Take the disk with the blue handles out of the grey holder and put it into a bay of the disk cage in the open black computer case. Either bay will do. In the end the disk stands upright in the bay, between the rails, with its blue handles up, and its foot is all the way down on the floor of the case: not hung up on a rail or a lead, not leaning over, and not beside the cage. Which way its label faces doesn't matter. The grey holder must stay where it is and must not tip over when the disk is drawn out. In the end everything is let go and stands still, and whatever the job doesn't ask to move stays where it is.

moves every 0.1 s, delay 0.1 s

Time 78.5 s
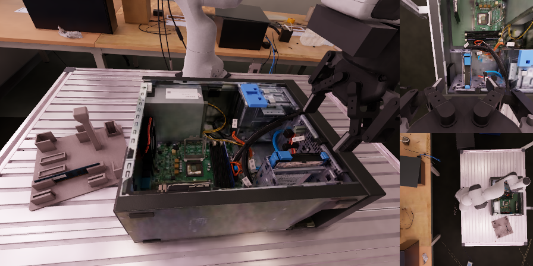C546 R555551304499600497492503600085e513448411

R500495501502498499500
R500497500
hold
hold
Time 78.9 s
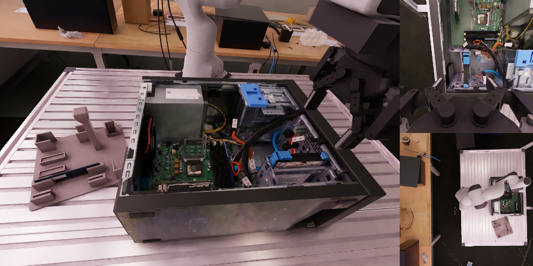C546 R555550305500600499490501599085e513448411

hold
hold
hold
hold
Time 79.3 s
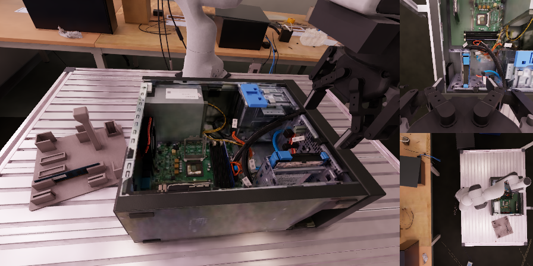C546 R555550305500600499490501599085e513448411

hold
hold
hold
hold
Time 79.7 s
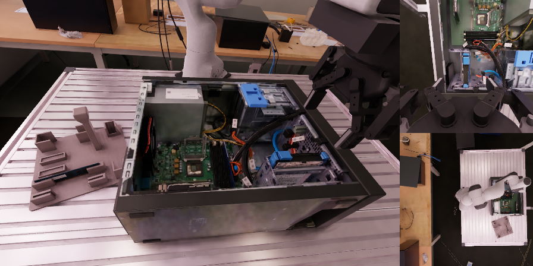C546 R555550305500600499490501599085e513448411

hold
hold
hold
hold
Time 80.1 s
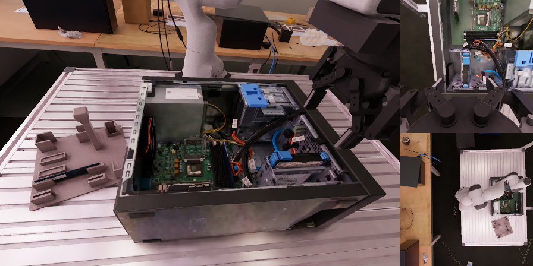C546 R555550305500600499490501599085e513448411

hold
hold
hold
